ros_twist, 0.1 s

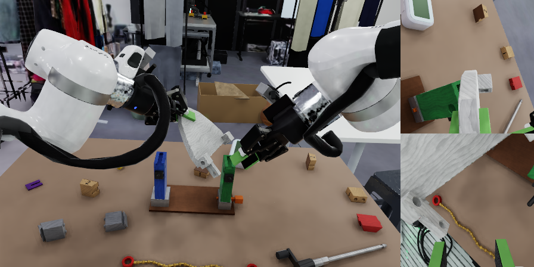R 412 -104 230, 3 68 -74, 49 -65 -58, 44. L 504 25 287, 36 -77 -53, -26 -62 74, 15. Camera -115 16 593, 87 -3 -49, -1 -100 6

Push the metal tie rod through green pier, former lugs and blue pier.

right_twist: {linear: {x: 0.030, y: -0.026, z: -0.032}, angular: {x: -0.28, y: 0.54, z: -0.40}}
right_gripper: {position: 0.044}
left_twist: {linear: {x: 0.000, y: 0.000, z: 0.000}, angular: {x: 0.00, y: 0.00, z: 0.00}}
left_gripper: {position: 0.000}
